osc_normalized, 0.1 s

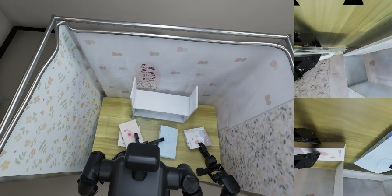R 222 -440 47, 79 25 -56, 53 17 83, 27. L 239 -142 49, 42 -89 -19, -3 -22 97, 19. Camera 33 -16 1280, 41 2 -91, 9 -100 2

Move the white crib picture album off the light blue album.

[-0.002, -0.002, -0.030, 0.000, 0.000, 0.000, 1.00, 0.000, 0.008, 0.001, 0.028, -0.002, 0.001, 1.00]
